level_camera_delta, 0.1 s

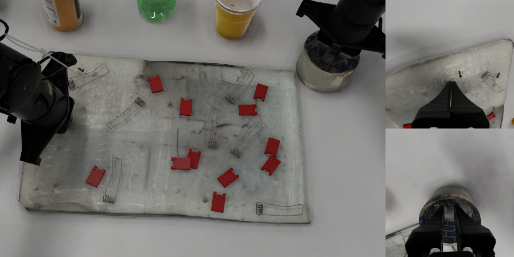R 257 671 471, -1 99 11, 88 6 -47, 14. L -139 683 346, 12 96 26, 23 -28 93, 0. Camera 710, 6 89 44, 100 -7 0

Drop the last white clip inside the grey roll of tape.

R500493500500500500499 L494508490495499502500
